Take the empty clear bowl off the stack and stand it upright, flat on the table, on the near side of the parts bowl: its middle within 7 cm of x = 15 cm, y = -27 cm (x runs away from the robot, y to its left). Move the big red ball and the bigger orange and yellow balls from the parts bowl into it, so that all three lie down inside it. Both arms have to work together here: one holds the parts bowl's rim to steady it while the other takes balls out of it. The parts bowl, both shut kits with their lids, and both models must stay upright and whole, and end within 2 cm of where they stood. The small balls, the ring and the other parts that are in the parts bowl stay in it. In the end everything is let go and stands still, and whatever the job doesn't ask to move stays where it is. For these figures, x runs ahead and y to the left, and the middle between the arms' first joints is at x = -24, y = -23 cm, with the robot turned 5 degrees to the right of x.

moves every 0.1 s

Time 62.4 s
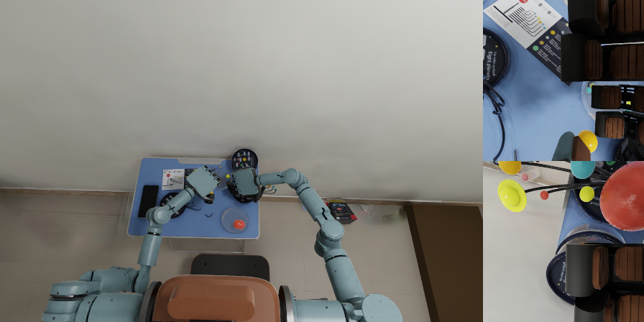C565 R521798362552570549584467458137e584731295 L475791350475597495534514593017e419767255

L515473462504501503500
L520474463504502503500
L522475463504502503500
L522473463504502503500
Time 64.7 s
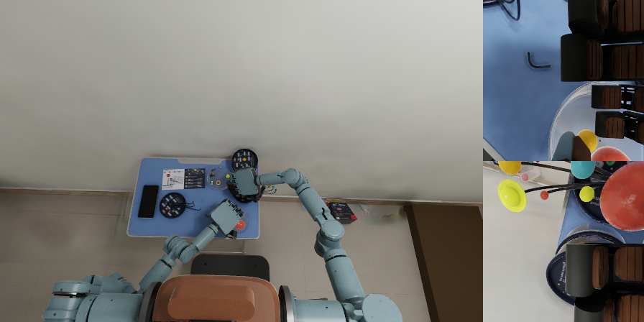C565 R521798362552570549584467458137e584731295 L496808322466594506537508592017e412770241

L500500501500500500513
L500500500500500500513
L500500500500500500505
hold
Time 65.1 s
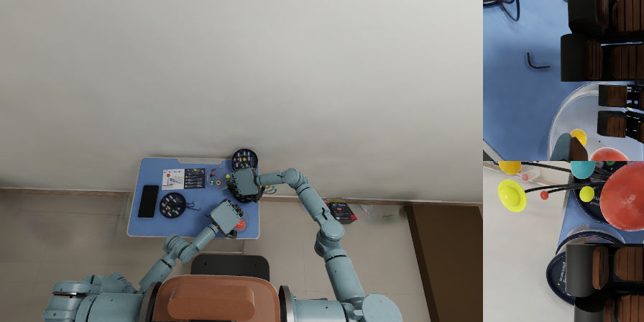C565 R521798362552570549584467458137e584731295 L496808323466594506537508592026e412770241

hold
hold
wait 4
L493482498500500500507
L485464497500500500507
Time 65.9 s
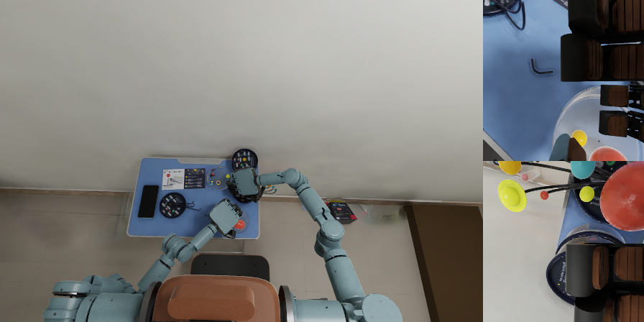C565 R521798362552570549584467458137e584731295 L493803322466594506538508592030e412771240

L477463508499494495500
L470469519497488491500
L471473525496486490500
L475475529496486490500
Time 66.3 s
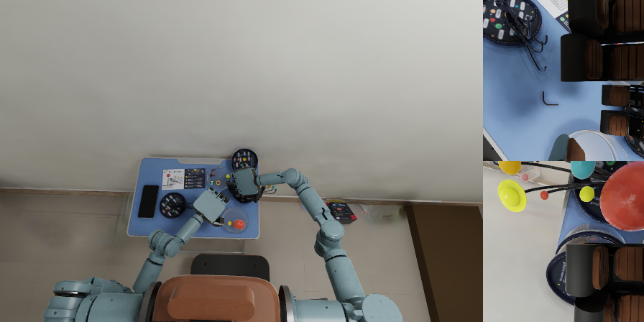C565 R521798362552570549584467458137e584731295 L482790331478597496522509597032e413771239

L483477528496487491530
L489480528496488491530
L494480529496489491540
L496480531497488492531e539484510
